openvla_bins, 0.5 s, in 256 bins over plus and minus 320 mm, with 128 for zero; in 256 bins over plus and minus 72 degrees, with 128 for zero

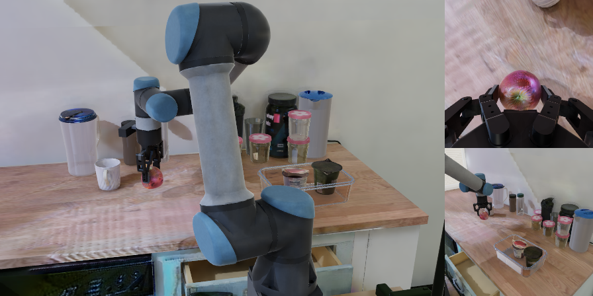R -220 82 1542, 0 94 35, 32 -33 89, 65. Camera 710, 0 -94 -35

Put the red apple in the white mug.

124 124 131 128 122 125 74
